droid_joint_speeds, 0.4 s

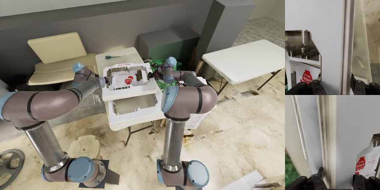R joints 87 -57 84 -132 -61 -4, 747 -74 150, 25 48 -84, -16 88 45, 57. L joints 91 -66 98 -137 -114 -15, 666 337 144, 25 -40 -88, -17 88 -45, 58. Camera -74 -39 958, 62 4 -79, 3 -100 -2

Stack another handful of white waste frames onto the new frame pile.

[-0.04, -0.11, 0.17, -0.03, 0.02, -0.08, 0.81, -0.04, -0.12, 0.18, -0.07, 0.01, -0.04, 0.80]
